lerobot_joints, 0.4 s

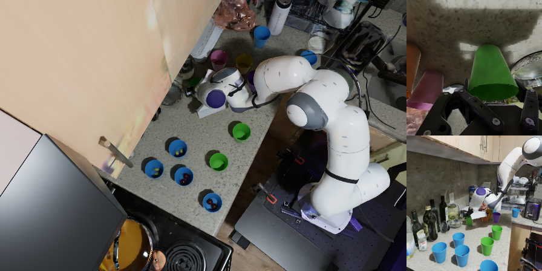R joints -28 41 19 -107 -98 159 104, 696 -96 67, 49 -29 -82, 50 87 0, 78. Camera 285 389 1424, 17 -22 -96, -79 -61 0
{"j1.pos": -27.6, "j2.pos": 40.8, "j3.pos": 19.5, "j4.pos": -107.2, "j5.pos": -97.8, "j6.pos": 159.5, "j7.pos": 103.7, "grip.pos": 89}

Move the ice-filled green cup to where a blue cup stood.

{"j1.pos": -31.2, "j2.pos": 29.1, "j3.pos": 23.3, "j4.pos": -114.4, "j5.pos": -83.4, "j6.pos": 159.7, "j7.pos": 90.9, "grip.pos": 44}
